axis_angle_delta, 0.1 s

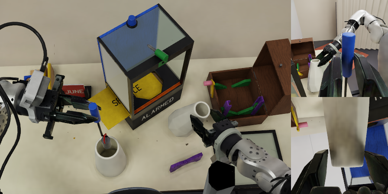R 292 -156 149, 81 40 -44, -34 92 20, 47. L 232 73 328, -22 -98 1, -98 22 -1, 14. Camera -9 2 875, 44 -4 -90, -5 -100 1

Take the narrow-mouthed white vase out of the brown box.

right position: -0.1 0.1 -0.1; rotation: -0.61 0.11 0.78 0.7; gripper: 0.3
left position: 0.0 0.0 0.0; rotation: -0.32 0.89 0.31 0.1; gripper: 0.0
